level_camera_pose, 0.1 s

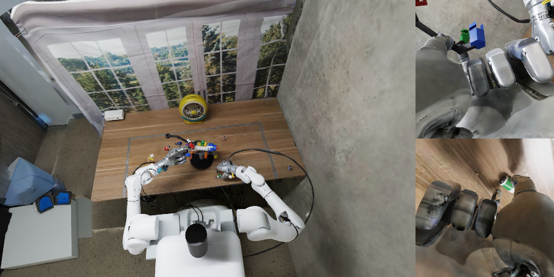R 65 1384 603, -11 99 -5, 44 0 -90, 25, tips -36 -148 237, -35 -181 238, -11 -149 138, 8 -150 135, 27 -154 126. L -119 1047 625, 83 -56 -1, 49 71 50, 7, tips -48 159 228, -48 174 229, -27 152 133, -6 155 129, 17 164 122. Camera 1406, -1 84 55, 100 1 0
R516846401489599495544500410025t500500500i500500500m500500500r500500500l500500500 L470762406583444499549571550007t500500500i500500500m500500500r500500500l500500500

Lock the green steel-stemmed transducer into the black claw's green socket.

R516848401489599495544500410028i500501500 L470762406583444499549571550000t500499500
